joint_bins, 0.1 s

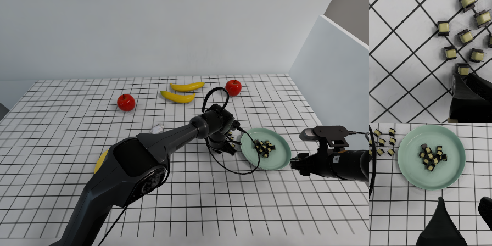R joints 1 59 -33 -1 41 1, 239 -294 136, 48 1 -88, 2 -100 0, 52. L joints -49 136 -113 3 62 -8, 355 -78 13, 14 -13 -98, -66 -75 0, 14. Camera 28 33 583, 63 2 -78, 0 -100 -3

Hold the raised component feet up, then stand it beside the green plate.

128 128 128 128 128 128 132 128 128 127 128 129 128 62
